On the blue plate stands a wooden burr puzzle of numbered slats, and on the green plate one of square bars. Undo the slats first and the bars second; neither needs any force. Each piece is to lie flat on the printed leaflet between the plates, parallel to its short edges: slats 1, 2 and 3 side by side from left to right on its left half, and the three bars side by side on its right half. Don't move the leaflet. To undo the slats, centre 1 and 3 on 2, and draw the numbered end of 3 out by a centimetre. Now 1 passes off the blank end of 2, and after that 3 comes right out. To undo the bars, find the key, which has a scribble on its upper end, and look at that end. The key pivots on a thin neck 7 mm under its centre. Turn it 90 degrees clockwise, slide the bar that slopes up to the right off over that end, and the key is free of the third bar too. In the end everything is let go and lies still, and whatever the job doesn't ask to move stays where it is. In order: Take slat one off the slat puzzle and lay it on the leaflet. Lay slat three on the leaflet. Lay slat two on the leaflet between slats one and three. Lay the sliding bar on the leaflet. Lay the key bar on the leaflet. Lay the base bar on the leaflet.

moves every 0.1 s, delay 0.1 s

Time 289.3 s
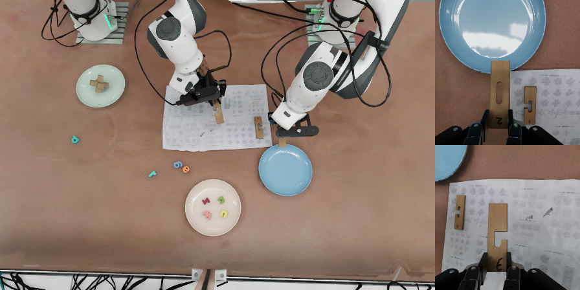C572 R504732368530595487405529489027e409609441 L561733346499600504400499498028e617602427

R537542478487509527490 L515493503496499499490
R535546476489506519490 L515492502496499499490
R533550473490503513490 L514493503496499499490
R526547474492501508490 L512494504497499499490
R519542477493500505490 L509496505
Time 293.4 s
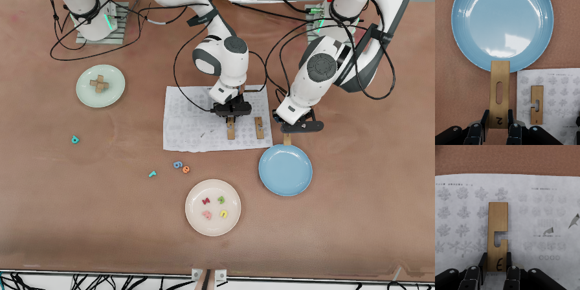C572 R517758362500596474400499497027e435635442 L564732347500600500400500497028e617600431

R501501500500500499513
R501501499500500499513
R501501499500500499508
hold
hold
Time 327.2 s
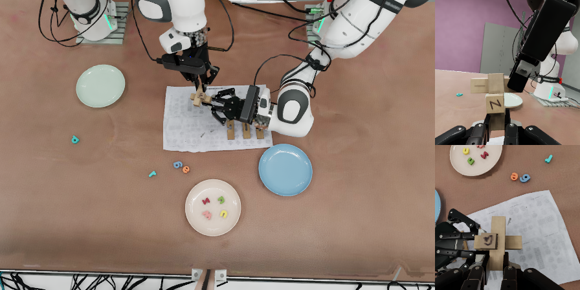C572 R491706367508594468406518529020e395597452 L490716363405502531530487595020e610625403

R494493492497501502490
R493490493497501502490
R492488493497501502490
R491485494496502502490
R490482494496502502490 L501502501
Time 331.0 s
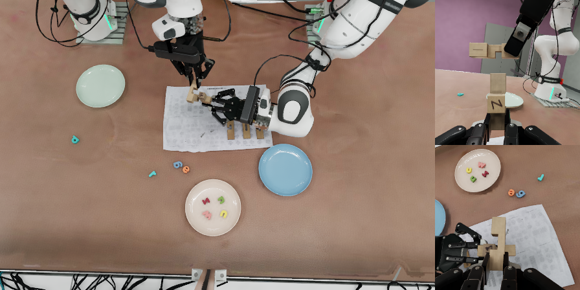C572 R486695365504592462406517530020e390595455 L490716363405502530529486595020e610626403

hold
R487500500499498502490 L503499500
R474501500499495503490 L506499500
R458517498498490506490 L513499499
R444533498498486508490 L519500499
R448552497497484508490 L526500500
R456565495496484507490 L530499501
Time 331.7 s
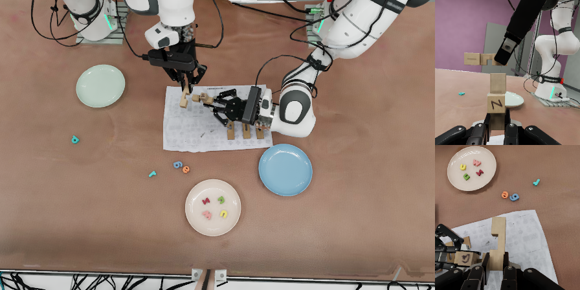C572 R478701362501593463403510521020e390595454 L492716362404503529529486595020e612625403

R471574496496484506490 L530497502
R485581495497484506490 L529496503
R496585494497485506490 L524495504
R502587492498486506490 L519495505
R505582493498490503490 L513495505
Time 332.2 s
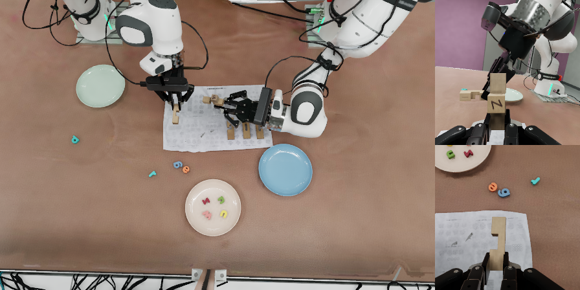C572 R468725360499592460400501504020e394598448 L501717361404504529528486595020e615623403

R508575492498494501490 L508495505
R509558493498497500490 L506495504
R510543496498498499490 L505495504
R509527498497499498490 L505497503
R508516500497499498490 L503498501
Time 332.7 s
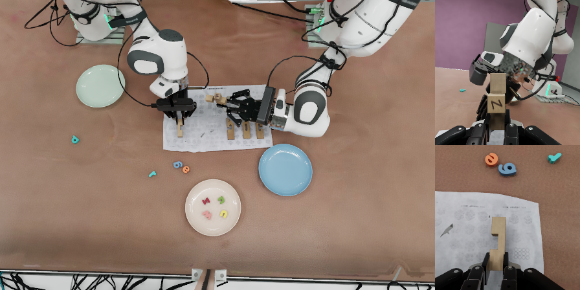C572 R468754357498592461400496496020e407611434 L503716362404503529529486595020e616622404

R505507501497499498490
R504501502498499498490
R503498503498499498490
R502498503498499498490
R502499504
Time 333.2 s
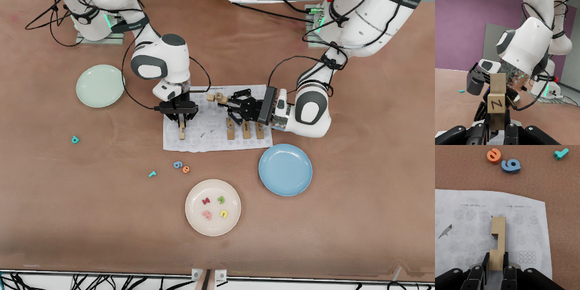C572 R469757356498592460400496496020e410613433 L504716362405502530529486595020e616622404

R502499504
R501499505
R499500505
R498501505
R497501504
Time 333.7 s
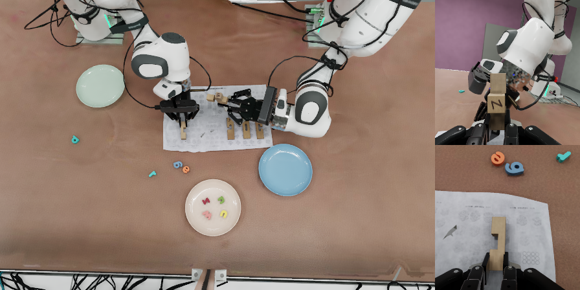C572 R470756357500591458400498495020e410613434 L504716362405502530529486595020e616622404

R497500503
R498499501
R499498501
R499498500
R499498500
R499498500
R499498500
R499498500
R499498500
R499498500
R499498500
R499498500
hold
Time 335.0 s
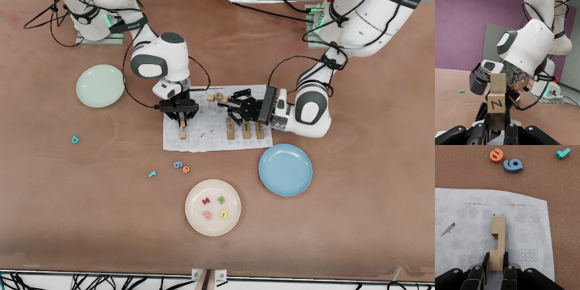C572 R470757357500591458400498495020e410613434 L504716362405502530529486595020e616622404

hold
hold
hold
hold
R500500500500500500514
R500500500500500500511
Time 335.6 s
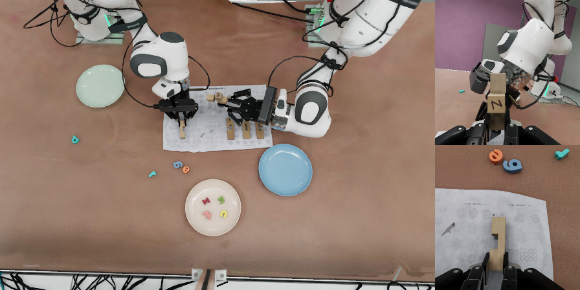C572 R469757357500591458400498495020e410613434 L504716362405502530529486595020e616622404

R501500500500500500511
R501500500500500500506
hold
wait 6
R500487500
R499475500
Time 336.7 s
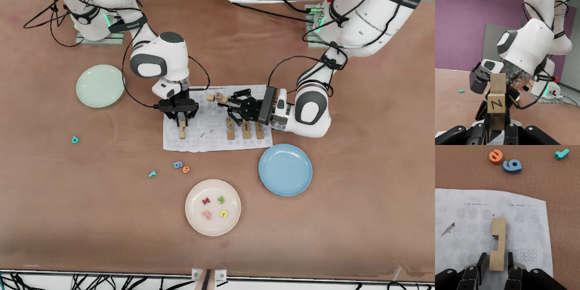C572 R469756357500591458400498495031e409612434 L504716362405502530529486595020e616622404

R498452501
R495434503
R494422507501500502526
R495417511502499502526
R496427514505490501525
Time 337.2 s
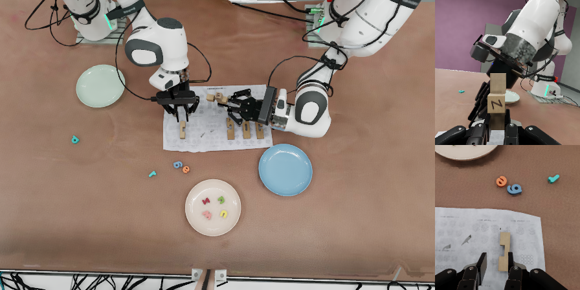C572 R471741355502590457400499495031e403606439 L504716362405502530529486595020e616622404

R498440515507481501513
R500453514509472500500
R500469510507476500500
R504471509507474498500
R506478509506478498500
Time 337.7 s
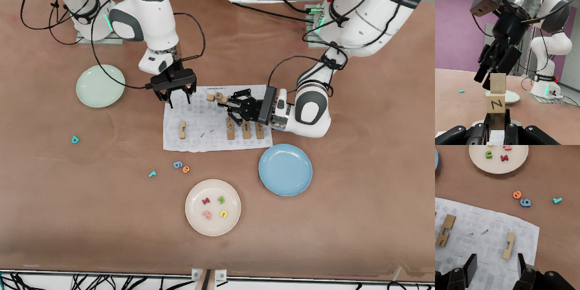C572 R472714359512593464404501471056e389596450 L504716362405502530529486595020e616622404

R511476509505473496500
R510481508504477496500
R513478508504473495500
R511482507503478496500
R516482507503473494500
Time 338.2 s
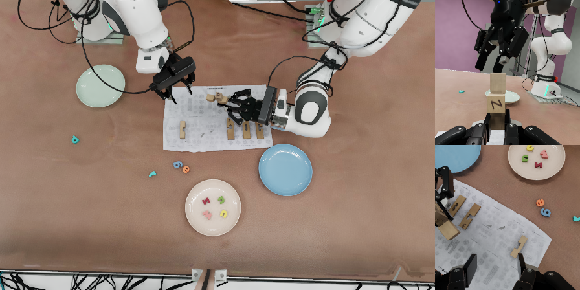C572 R475706360524593473417506445056e386594454 L504716362405502530529486595020e616622404

R516486506502478495500
R523483506502471493500
R529486504501466490500
R536489504500460487500
R537496500499465488500
